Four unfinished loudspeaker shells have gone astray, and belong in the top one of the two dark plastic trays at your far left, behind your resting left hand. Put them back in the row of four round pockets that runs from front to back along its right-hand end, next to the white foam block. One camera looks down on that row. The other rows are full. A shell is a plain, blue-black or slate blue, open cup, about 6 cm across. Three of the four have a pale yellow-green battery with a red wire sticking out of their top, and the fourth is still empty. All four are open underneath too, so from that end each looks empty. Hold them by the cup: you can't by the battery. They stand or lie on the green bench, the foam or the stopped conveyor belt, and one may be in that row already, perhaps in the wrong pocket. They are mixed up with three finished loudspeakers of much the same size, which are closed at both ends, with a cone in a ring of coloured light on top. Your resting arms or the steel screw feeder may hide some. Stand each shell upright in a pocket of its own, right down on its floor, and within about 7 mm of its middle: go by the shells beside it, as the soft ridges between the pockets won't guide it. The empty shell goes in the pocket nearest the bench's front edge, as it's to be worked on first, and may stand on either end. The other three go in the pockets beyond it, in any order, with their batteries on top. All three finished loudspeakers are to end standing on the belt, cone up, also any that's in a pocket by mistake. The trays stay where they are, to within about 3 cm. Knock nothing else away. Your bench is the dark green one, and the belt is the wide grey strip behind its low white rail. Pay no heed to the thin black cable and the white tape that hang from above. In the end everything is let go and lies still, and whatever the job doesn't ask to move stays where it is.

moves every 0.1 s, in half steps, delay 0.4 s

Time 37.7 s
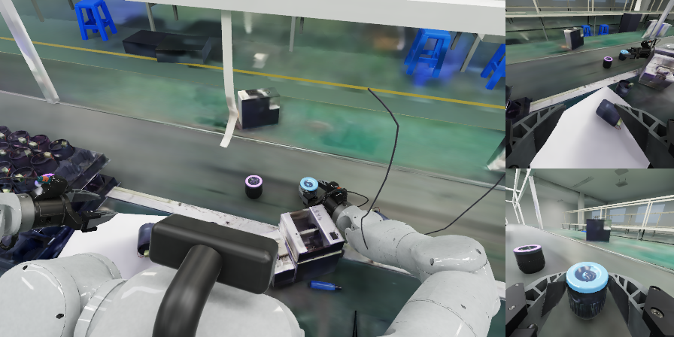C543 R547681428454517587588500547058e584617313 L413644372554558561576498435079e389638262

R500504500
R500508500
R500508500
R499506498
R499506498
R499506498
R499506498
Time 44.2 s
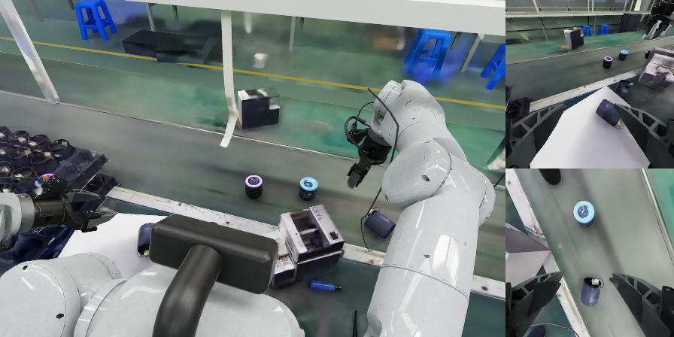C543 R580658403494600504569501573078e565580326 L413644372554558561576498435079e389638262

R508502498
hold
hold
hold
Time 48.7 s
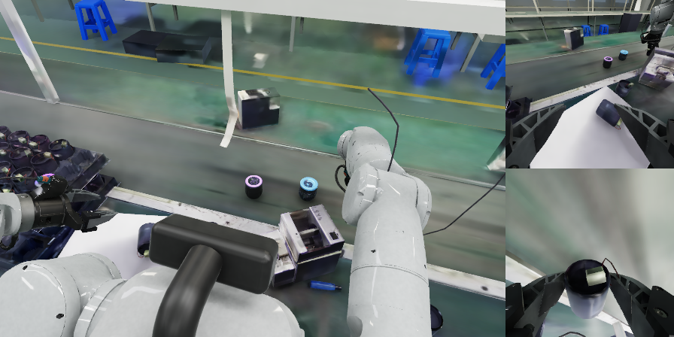C543 R595683393535592485575482563062e555594333 L413644372554558561576498435079e389638262

hold
R488500503501498504490e502492499
R453496519508492514490e503478495
R403484541516484527490e506456490
R355462560521476538490e507442486
R313434574529468546490e509434479
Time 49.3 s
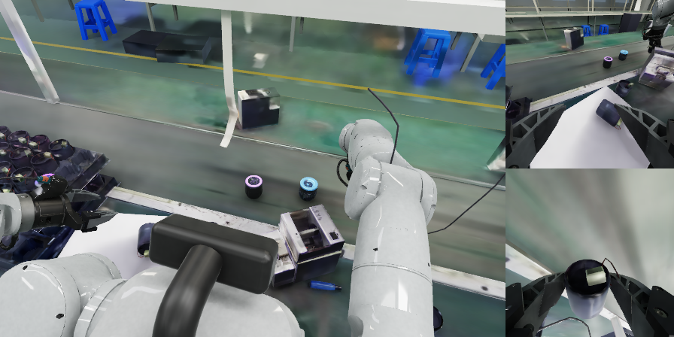C543 R595677393536592485575481563062e555590332 L413644372554558561576498435079e389638262

R284402575535462546490e509426473
R275374563537460544490e508426469
R288364543535462538490e504436470
R332376523529468529490e505450474
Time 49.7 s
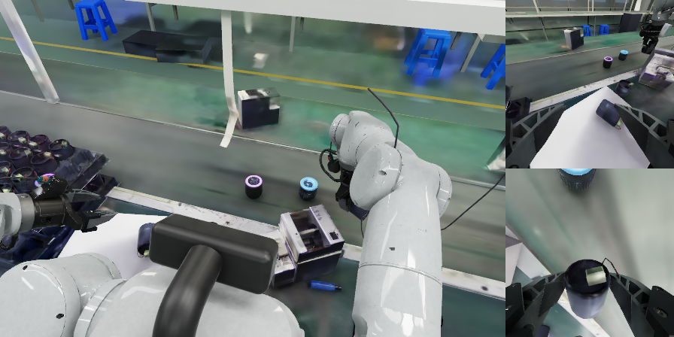C543 R573673402516599500569488571062e556581330 L413644372554558561576498435079e389638262

R395414510519478518490e504470482
R457462503508492506490e500488494
R490492501
hold
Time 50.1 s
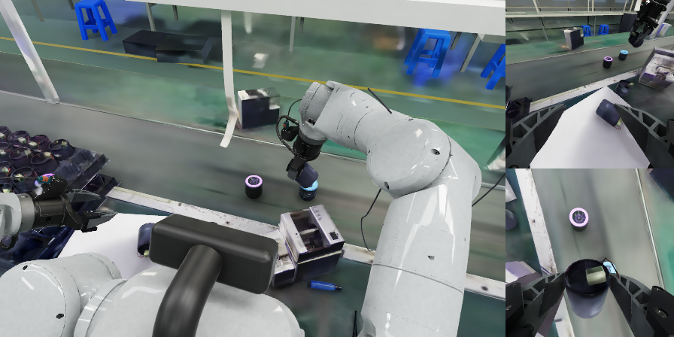C543 R531650413485596525551486585062e558568325 L413644372554558561576498435079e389638262

hold
R496500499
R496500499
R496500499
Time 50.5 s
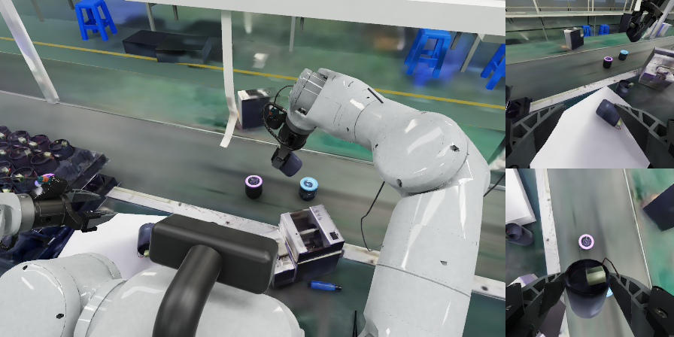C543 R522642414478593529547484587062e558565323 L413644372554558561576498435079e389638262

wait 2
R487508506503498503490e499508504
R454530523508492508490e493528519
R409558539512486515490e482558534
R362580550519484526490e471586545
R327590551523488537490e465610547
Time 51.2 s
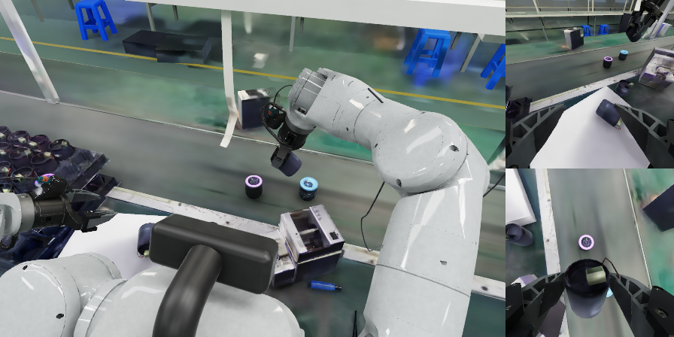C543 R521642415478593529547484587062e558566323 L413644372554558561576498435079e389638262

R308592542523494548490e455628541
R304582533521502554490e448638531
R319572522516512560490e444640515
R347558517512522561490e442634499
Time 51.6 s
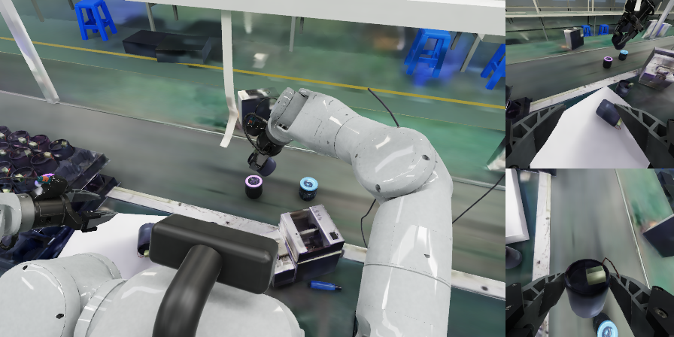C543 R500653425462584539541477588062e554578329 L413644372554558561576498435079e389638262

R386552508505530555490e445618488
R420546503500530546490e452598482
R452538499497526536490e462572481
R477528498496518522490e477544485
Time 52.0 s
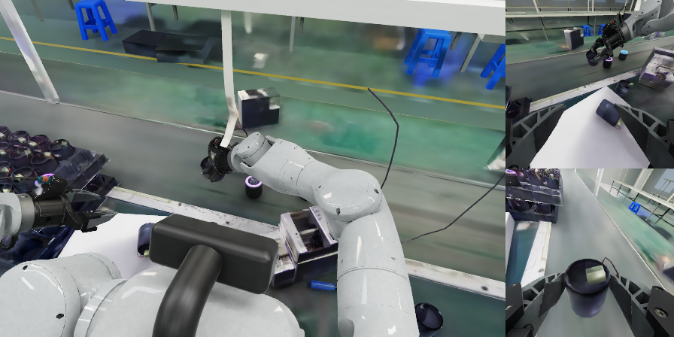C543 R463666433437555555554480582062e544604334 L413644372554558561576498435079e389638262

R491514498496506509490e490518494
hold
R503498503
hold
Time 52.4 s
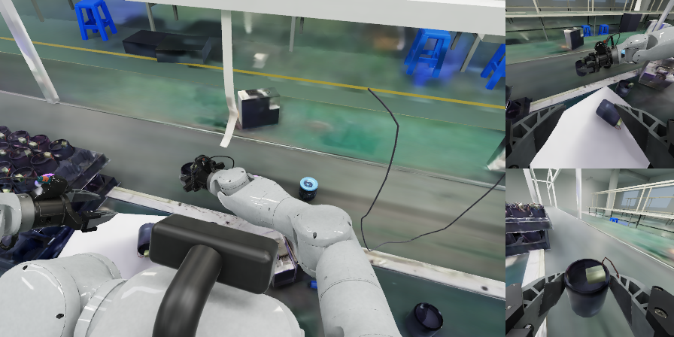C543 R448673434436535568572498569062e535621332 L413644372554558561576498435079e389638262

hold
R500506500
R500512500
R499518498
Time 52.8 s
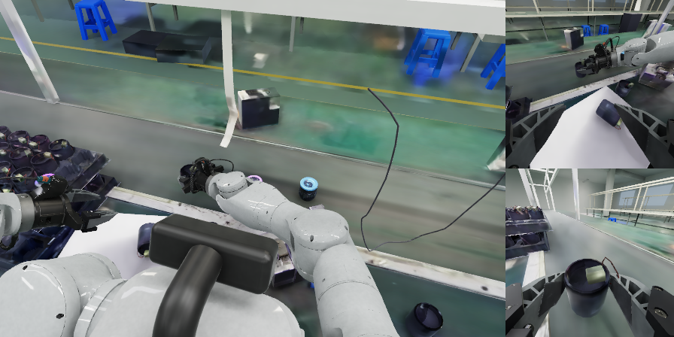C543 R448675434436534569573500568062e534624331 L413644372554558561576498435079e389638262

R499516498
R502514499
R499514498
R499514498
R499512498
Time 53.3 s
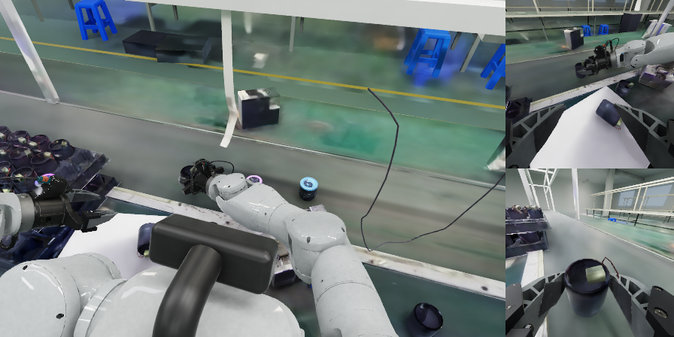C543 R448676435436534569573501568062e532624331 L413644372554558561576498435079e389638262

R502512499
R500512500
R499514498
R499512498
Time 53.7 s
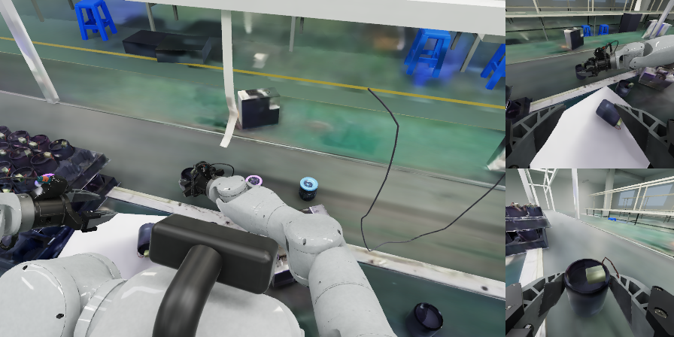C543 R448678434436534569573501568062e531626330 L413644372554558561576498435079e389638262

R499512498
R499512498
R499514498
R499510498
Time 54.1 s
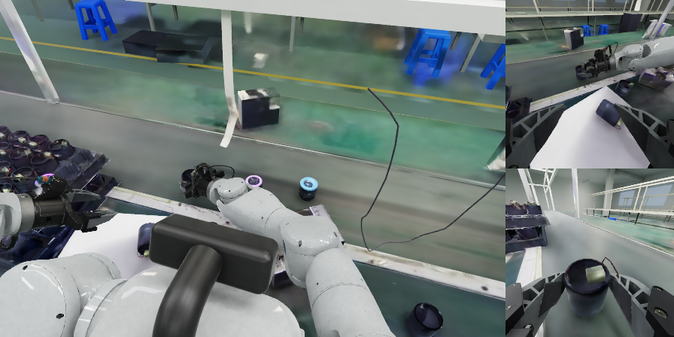C543 R448680435436534569573501568062e530626330 L413644372554558561576498435079e389638262

R501508498
R501508498
R501508498
R501508498
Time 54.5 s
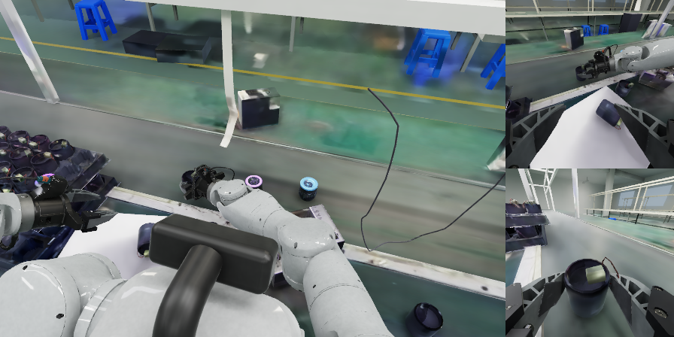C543 R448682435436533569573501568062e528627329 L413644372554558561576498435079e389638262

R501508496
R501506498
R501506498
R501506498
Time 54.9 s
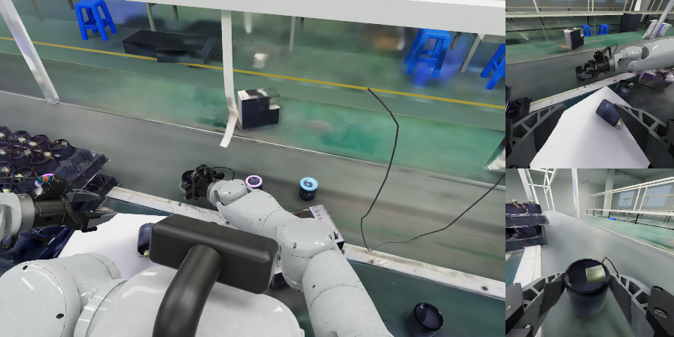C543 R448682435436533569573501568062e528627329 L413644372554558561576498435079e389638262

R501506498499500498518
R501506498499500498518
R501504498499500498515
R503496503
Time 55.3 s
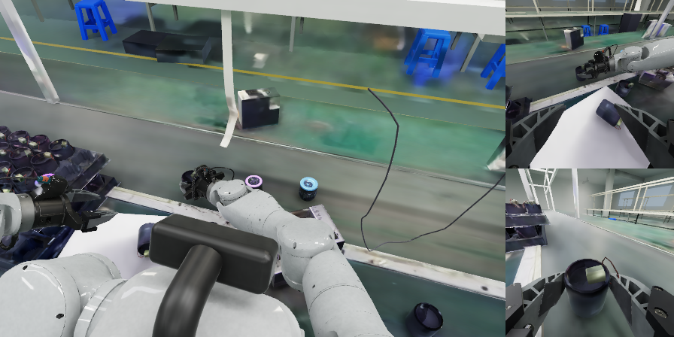C543 R448682435436533569573501568062e528627329 L413644372554558561576498435079e389638262

R501494504
R501494504
R501496502
R500468500
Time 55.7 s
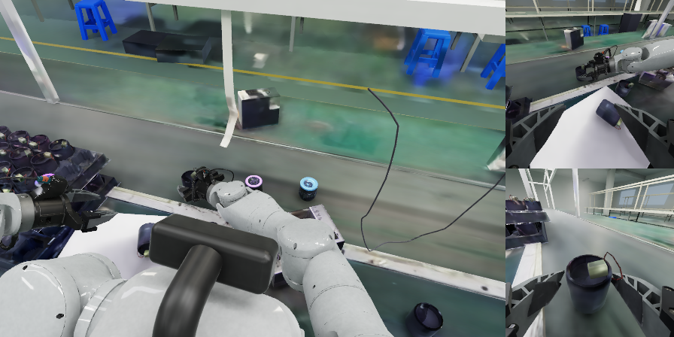C543 R448683434436535568573500568078e528628329 L413644372554558561576498435079e389638262

R500442500
R499406502
R499388502
R499424502
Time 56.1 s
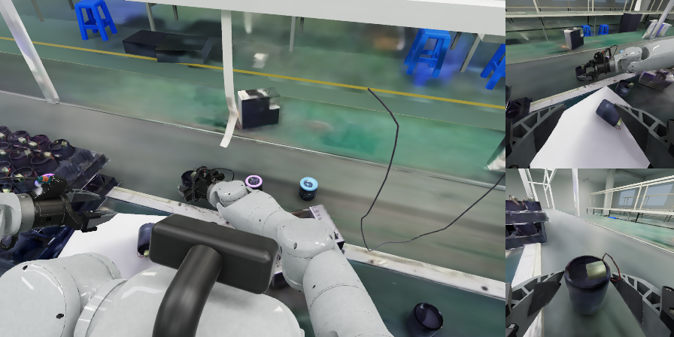C543 R448682434436535569573500568078e529627330 L413644372554558561576498435079e389638262

R501472502
hold
hold
hold
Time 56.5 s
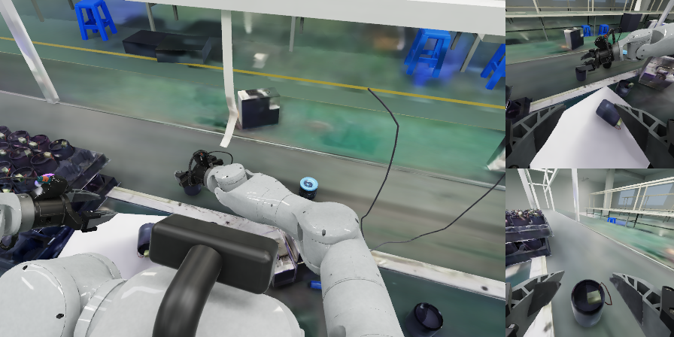C543 R448666434436535569573500568078e538619332 L413644372554558561576498435079e389638262

R521504507499502498500e508496500
R573512526499502488500e530484502
R652516550499504475500e559464503
R739506570497508468500e584442498
R814488572494514464500e605424488
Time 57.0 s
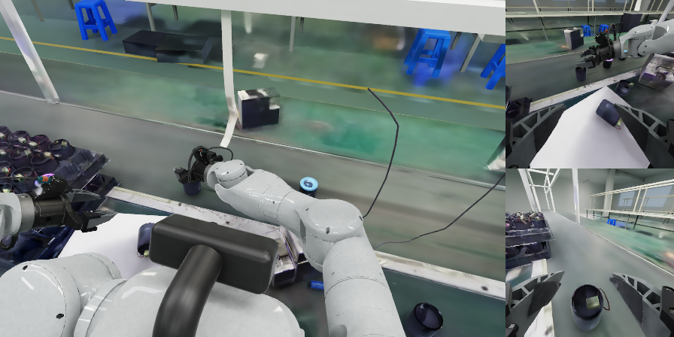C543 R448664434436534569573500568078e539618333 L413644372554558561576498435079e389638262

R710478549498514478500e568448490
R736460531496518478500e573442478
R815438499485520477500e597420459
R768438510493524483500e575440465
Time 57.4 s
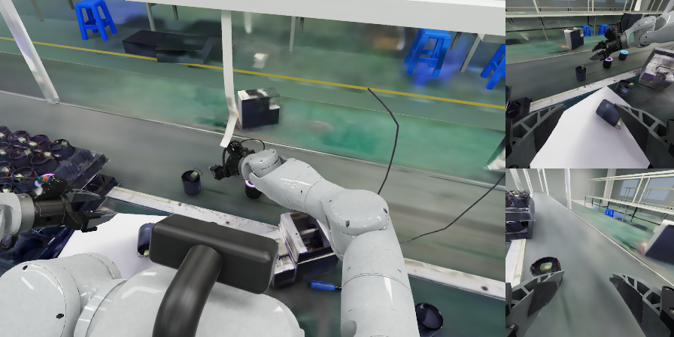C543 R483668443444547568574490567078e551610332 L413644372554558561576498435079e389638262

R760416481495526489500e572440453
R800404423484526496500e588426428
R754412450496528495500e567446442
R716410427498528501500e557452435
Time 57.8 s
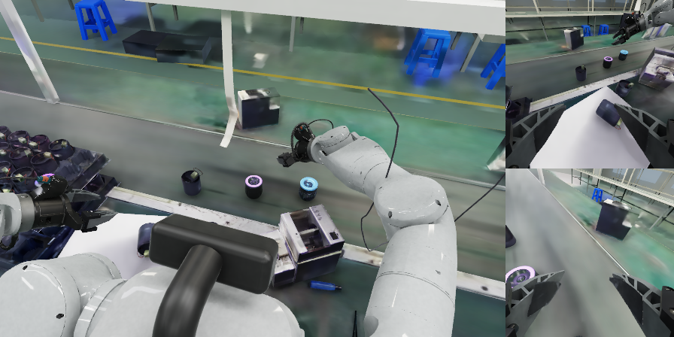C543 R538660448462559571580482557078e569597327 L413644372554558561576498435079e389638262

R721410374491528513500e564450416
R689422411500526506500e548466433
R639436410500520508500e536478441
R625442387496518518500e537478432
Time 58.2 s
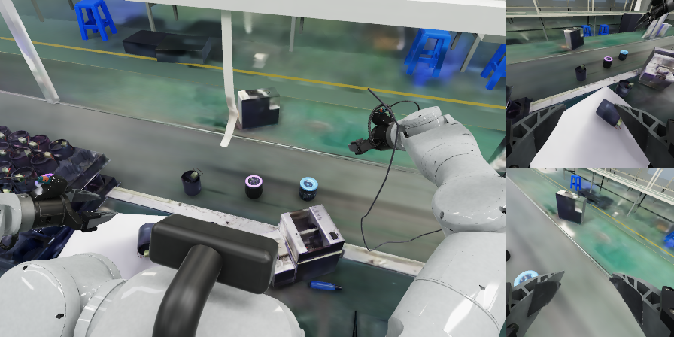C543 R587644436475565572588484545078e583586315 L413644372554558561576498435079e389638262

R641440385502524516500e536482428
R577466431503514510500e520490457
R526486474501504504500e508496483
R503494497
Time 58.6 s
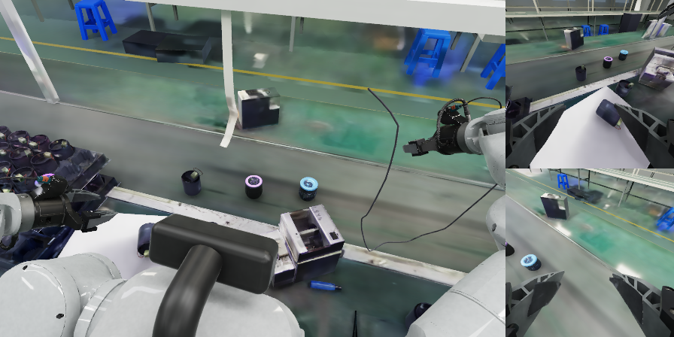C543 R616632418480566572594492533078e592580304 L413644372554558561576498435079e389638262

hold
hold
hold
L509502504500504500500e495500505
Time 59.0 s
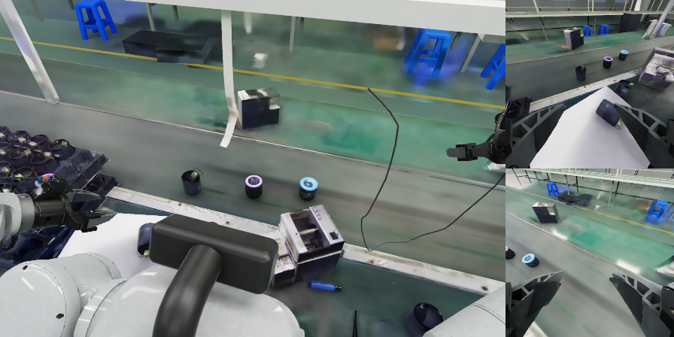C543 R635624402483564575597500522078e597577294 L413644372554558561576498435079e389638262

L534506518502512501500e485496521
L565512532504522501500e472492541
L595522538504532501500e462486558
L620530536502540501500e456480574
L633540526501544502500e455472587
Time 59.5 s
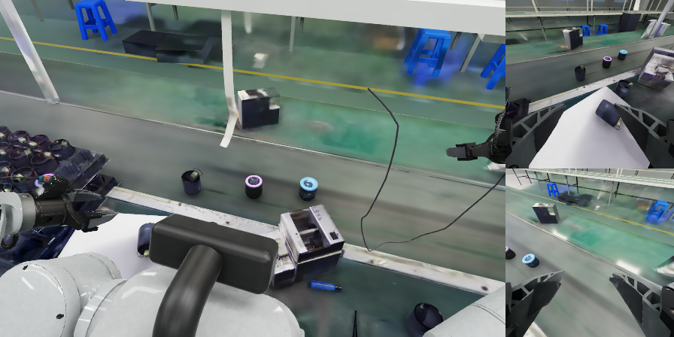C543 R635624402483564575597500522078e597577294 L414644373555558560574498433079e388638263

L636548513499542504500e458466590
L628558496495540505500e464460589
L613562482495536505500e471456585
L591564475494530508500e479456574
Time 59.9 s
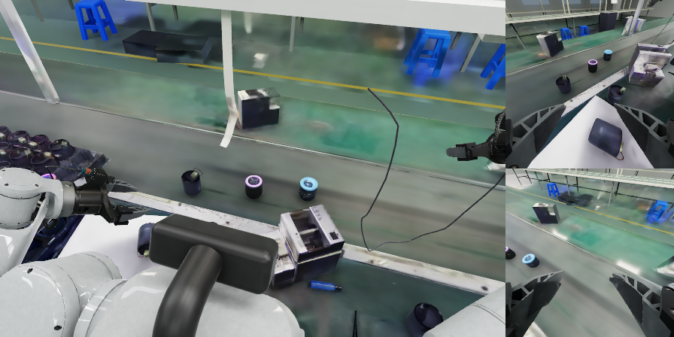C543 R635624402483564575597500522078e597577294 L431648380565557550560502420079e381635273

L567560471492524508500e486460564
L543546476493516506500e492468548
L522530484497510503500e495480526
L509514494e499492511
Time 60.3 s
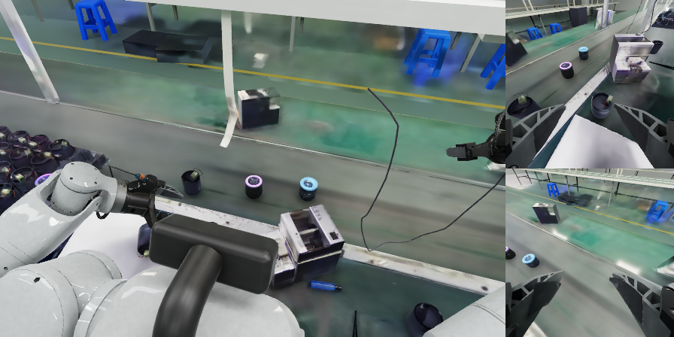C543 R635624402483564575597500522078e597577294 L459660380575561527532503405079e373626292

hold
hold
hold
hold
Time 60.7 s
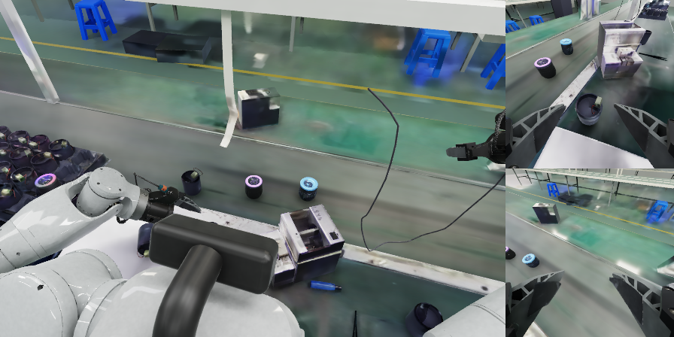C543 R635624402483564575597500522078e597577294 L467668376575564517522500403079e371621301

L505510503
L507522504
L509526502
L507522502
L507520502
L509520502
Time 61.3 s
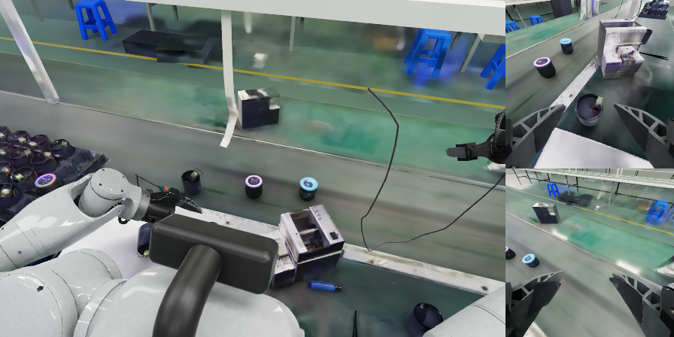C543 R635624402483564575597500522078e597577294 L468669377575564517522501402079e371620302

L508520500
L506518498
L506514500
L506512500
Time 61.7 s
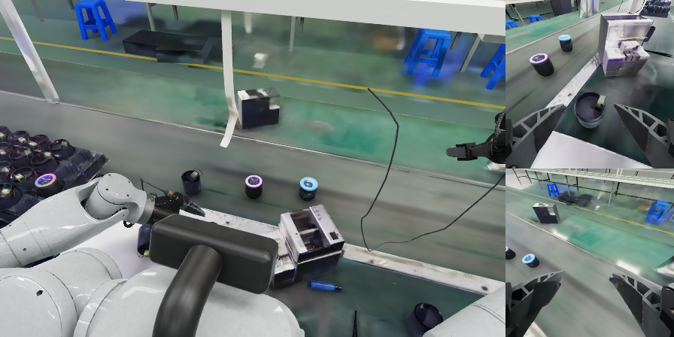C543 R635624402483564575597500522078e597577294 L470674377575564517522501402079e371619305

L506512500
L504512501
L504510501
L504508501
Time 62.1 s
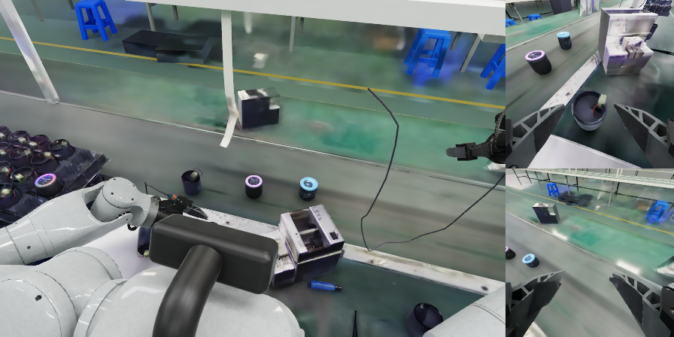C543 R635624402483564575597500522078e597577294 L471677378575564517522500402079e372617308

L504508499
L502508499
L502506501
L502506501
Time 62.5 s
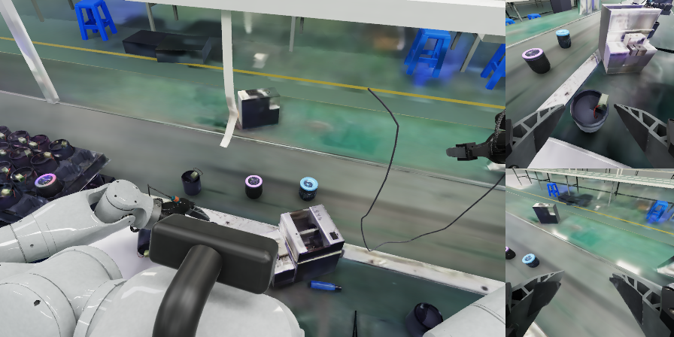C543 R635624402483564575597500522078e597577294 L472679378575564517522500402079e372617309

L502506501
L502506499
L502506501
L502506501
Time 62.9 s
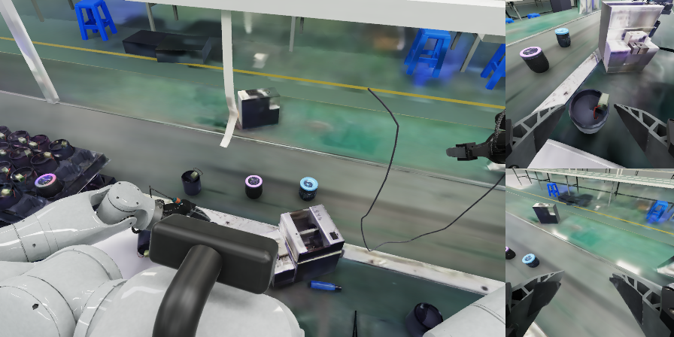C543 R635624402483564575597500522078e597577294 L473680378575564517522500402079e372617310

L502504501
L502504501
L502506501
L502506501
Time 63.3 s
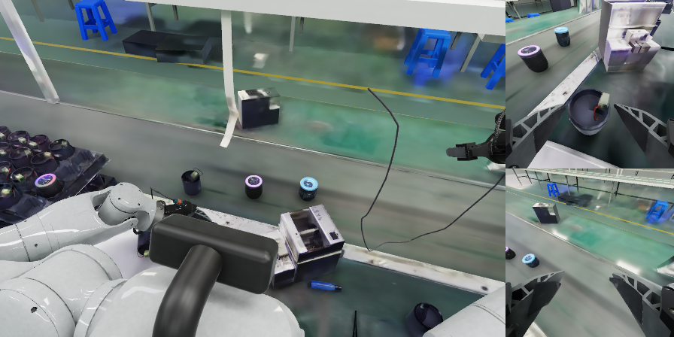C543 R635624402483564575597500522078e597577294 L473682378575564517522500402079e372617311

L502506499
L500504500500500500460
L500502500500500500460
L500500500500500500460
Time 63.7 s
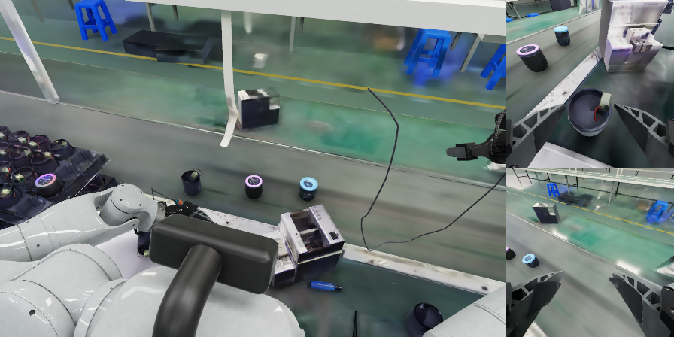C543 R635624402483564575597500522078e597577294 L474683378575564517522500402079e373618311

L500500500500500500460
L500500500500500500460
L500500500500500500460
hold
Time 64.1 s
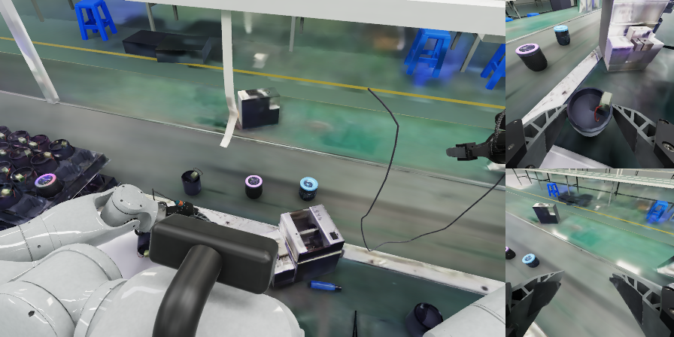C543 R635624402483564575597500522078e597577294 L474683378575564517522500402062e373619311

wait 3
L500482500
L500464500
L502434499
L501414498
L502404501
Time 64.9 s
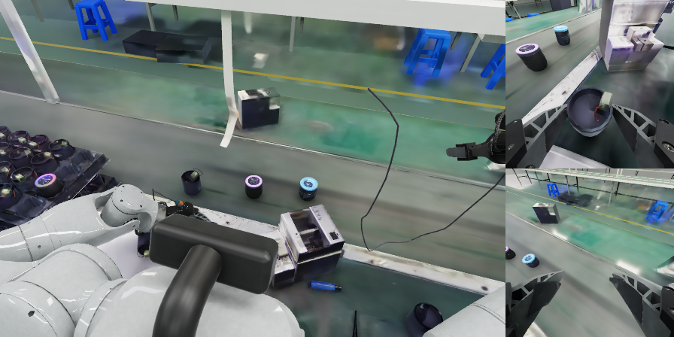C543 R635624402483564575597500522078e597577294 L474683378575564517522500402062e373618311

L502404501
L503440503
L503478503
hold
